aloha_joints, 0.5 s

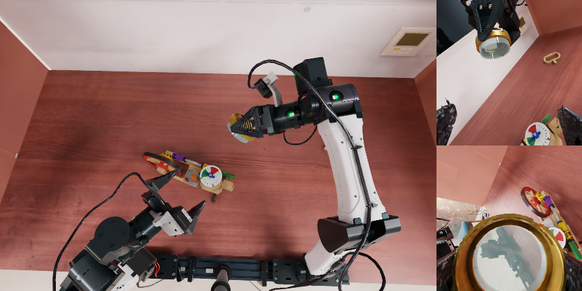R joints 12 106 121 -87 -58 -4, 329 -28 363, -3 86 -51, 44 -44 -78, 79. L joints -36 25 44 -28 8 32, 175 91 354, 71 -69 -16, -65 -56 -51, 92. Camera 47 17 934, 38 2 -93, 4 -100 -1
[-0.620, 0.437, 0.761, -0.494, 0.140, 0.564, 0.99, 0.211, 1.856, 2.114, -1.514, -1.005, -0.075, 0.85]

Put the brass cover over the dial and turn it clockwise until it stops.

[-0.710, 0.342, 0.601, -0.248, 0.069, 0.284, 1.00, 0.343, 1.660, 1.821, -1.250, -1.134, 0.374, 0.41]
